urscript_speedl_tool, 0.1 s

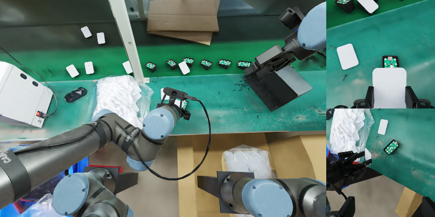R 279 433 292, -56 82 -12, 77 57 28, 87. L 44 637 257, 24 84 49, 93 -5 -36, 44. Camera 765, -2 93 37, 100 2 0

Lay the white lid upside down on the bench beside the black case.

speedl(in_tool([0.065, -0.009, 0.156, 0.87, -0.66, -0.29]), a=5) # right
rq_move(0) # right
speedl(in_tool([0.075, 0.063, -0.045, -0.14, 0.91, 0.13]), a=5) # left
rq_move(245) # left
